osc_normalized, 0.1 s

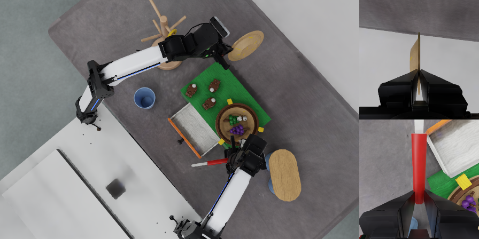R 298 -200 155, -6 9 -99, 55 83 4, 16. L 534 87 278, 72 -34 -61, 22 94 -27, 4. Camera 176 -70 1286, 7 9 -99, 75 -66 0

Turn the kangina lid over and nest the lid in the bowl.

[-0.003, 0.038, -0.001, -0.008, -0.010, 0.113, 1.00, 0.000, 0.002, -0.003, 0.223, -0.109, -0.181, 1.00]
